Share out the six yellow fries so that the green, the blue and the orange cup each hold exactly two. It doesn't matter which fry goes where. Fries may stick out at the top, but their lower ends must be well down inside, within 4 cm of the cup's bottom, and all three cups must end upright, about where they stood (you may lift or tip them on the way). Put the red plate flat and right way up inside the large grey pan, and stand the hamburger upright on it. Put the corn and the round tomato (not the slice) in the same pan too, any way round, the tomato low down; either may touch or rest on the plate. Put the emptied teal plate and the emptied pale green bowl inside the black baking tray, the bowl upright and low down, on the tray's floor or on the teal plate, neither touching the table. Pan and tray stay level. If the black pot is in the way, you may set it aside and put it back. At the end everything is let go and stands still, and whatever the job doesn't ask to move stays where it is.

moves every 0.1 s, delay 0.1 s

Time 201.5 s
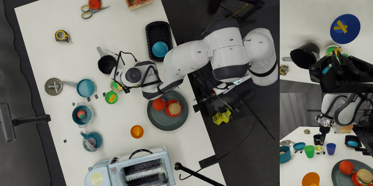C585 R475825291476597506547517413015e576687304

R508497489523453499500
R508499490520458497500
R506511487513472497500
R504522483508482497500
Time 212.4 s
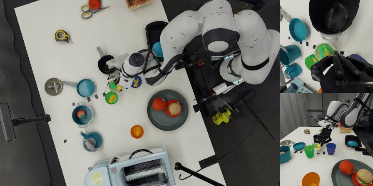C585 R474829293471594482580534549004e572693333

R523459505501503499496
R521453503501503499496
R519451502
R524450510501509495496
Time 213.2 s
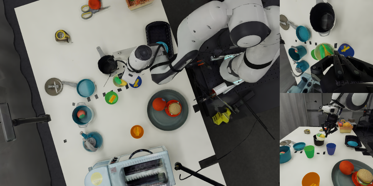C585 R485806301476596486593527526004e590676331

R546498561500561485496
R541503558502564487496
R537505554503565488496
R533505550505565490496
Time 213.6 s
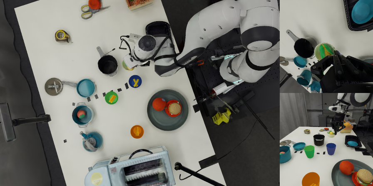C585 R498809320487599497593511466004e596672328

R530505549507565492496
R529505550509565494496
R529505551511565496496
R530507553513565498496
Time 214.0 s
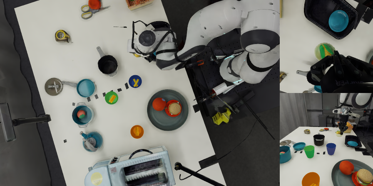C585 R508813335499600508554507416004e596671327

R531508554515564499496
R532513556516564501496
R532518558518563502496
R528530555517556503496
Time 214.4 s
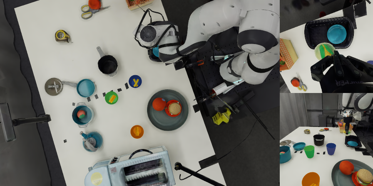C585 R517817350507598518501518402004e595672327

R524540552516549503496
R512542536512532502496
R499541522508518502496
R489533512505508503496
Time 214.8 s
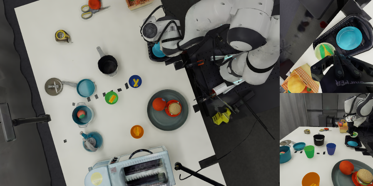C585 R527827364517595525458530414003e590675329

R485525507504504503496
R485515506504502502496
R487507506503501502496
R487502507503501502496
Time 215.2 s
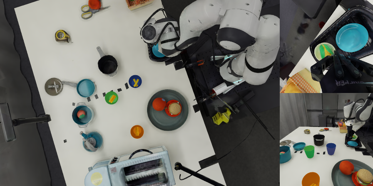C585 R526835364518595526454531417003e584680331

R489500507503501502496
R490500506503501502496
R490500506503501502496
R492501505503500502496
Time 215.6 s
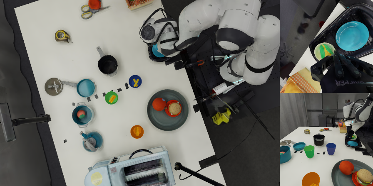C585 R525834365517595526454532417003e584681331

R494501503
R497501501
hold
hold
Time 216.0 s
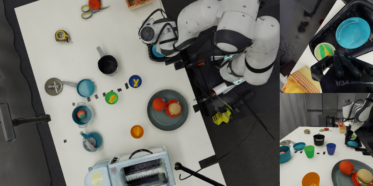C585 R523835366516594529453533418003e583681330

hold
hold
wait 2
R501499500499500500514
R501499500499500500512
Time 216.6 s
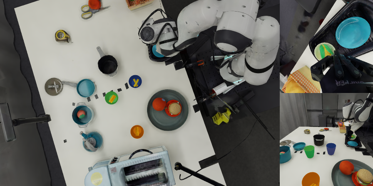C585 R523835366516594529453533418004e583681330

R501499500499500500511
hold
R499489498498498499500
R498480496497497498500
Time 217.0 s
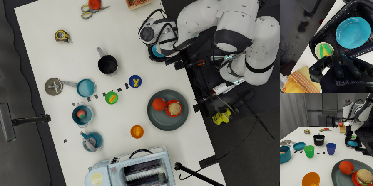C585 R523835366516594529453533418015e583681330

R497471498491486495500
R499464500485476491500
R502462507479465489500
R504464513476461489500
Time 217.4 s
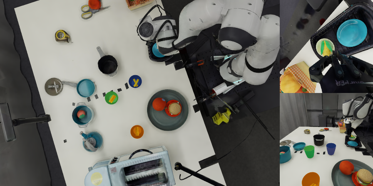C585 R521829366516596524468528409015e586679332

R506473510480469491500
R505478509481472493500
R504481506482473494500
R504488503485479495500
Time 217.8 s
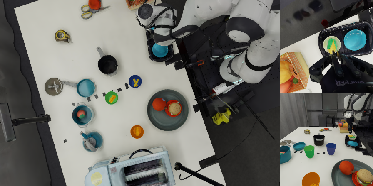C585 R522821373518598510504510401015e592676337

R504493502489485496500
R503497498493492497500
R502499494494495498500
R500500491495498498500
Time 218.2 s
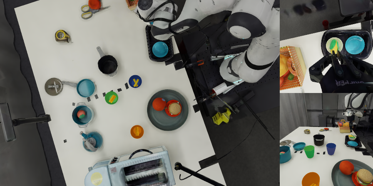C585 R523819375519598507516504401015e593676339

R500500491495499498500
R500500492496499498500
R500500493496499498500
R499500495497500499500
